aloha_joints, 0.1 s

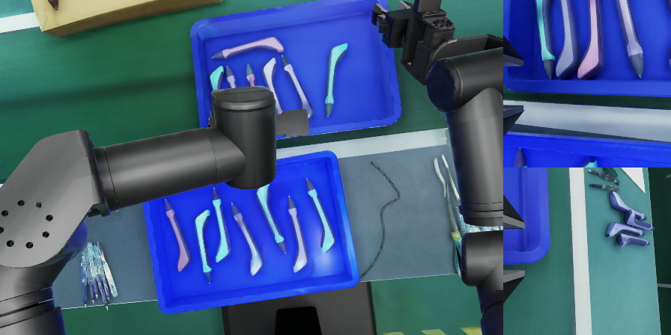R joints -34 -18 12 -69 -33 51 -9, 644 -282 102, 70 5 -72, -1 -100 -8, 42. L joints -88 10 -115 -89 51 76 -28, 423 82 105, 4 25 -97, -100 0 -4, 40. Camera 320 -30 861, 5 10 -99, -12 -99 -10
[-1.542, 0.171, -2.011, -1.545, 0.882, 1.331, -0.492, 0.38, -0.593, -0.321, 0.203, -1.211, -0.577, 0.895, -0.149, 0.40]

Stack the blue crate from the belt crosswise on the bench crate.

[-1.533, 0.155, -2.032, -1.522, 0.871, 1.314, -0.506, 0.38, -0.604, -0.332, 0.234, -1.174, -0.589, 0.861, -0.150, 0.39]
